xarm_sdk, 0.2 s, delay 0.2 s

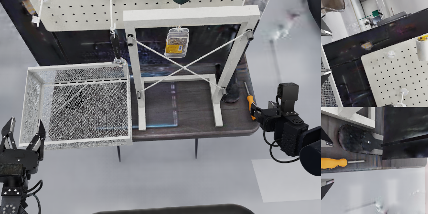R 495 -349 94, 74 4 -67, 6 -100 0, 50. L 390 327 280, 100 2 -1, 1 -94 -34, 54. Camera 137 0 925, 41 -1 -91, -3 -100 0
right.set_servo_cartesian([495.2, -348.5, 94.2, -179.8, -47.9, 3.0])
right.set_gripper_position(399)
left.set_servo_cartesian([390.0, 327.0, 279.7, -91.1, -69.9, -88.0])
left.set_gripper_position(429)

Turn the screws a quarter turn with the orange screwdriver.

right.set_servo_cartesian([506.2, -348.2, 80.7, -179.6, -47.8, 3.0])
right.set_gripper_position(402)
left.set_servo_cartesian([389.8, 327.0, 279.6, -91.2, -69.9, -87.9])
left.set_gripper_position(438)
